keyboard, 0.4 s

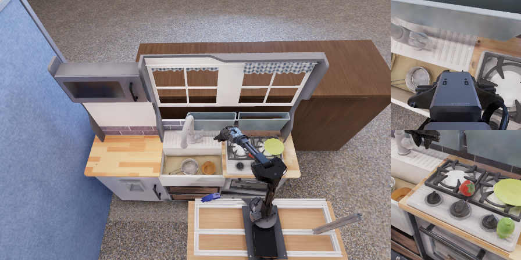R 95 967 556, -26 92 30, 95 19 23, 20. Camera 1057, -3 84 54, 100 3 0

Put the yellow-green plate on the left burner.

> d45 f4 s7 k3 e3 j5 x1
